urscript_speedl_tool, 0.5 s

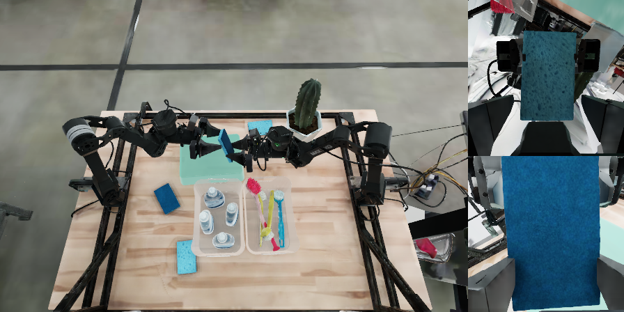R -20 792 391, -99 15 7, 13 45 88, 54. L -52 751 412, 99 -1 -12, 11 45 89, 79. Camera 928, -1 91 42, 100 1 0

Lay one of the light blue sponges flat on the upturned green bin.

speedl(in_tool([-0.004, -0.004, 0.001, -0.24, -0.44, -0.20]), a=5) # right
rq_move(117) # right
speedl(in_tool([0.013, -0.075, -0.145, -0.53, 0.13, -0.29]), a=5) # left
rq_move(0) # left
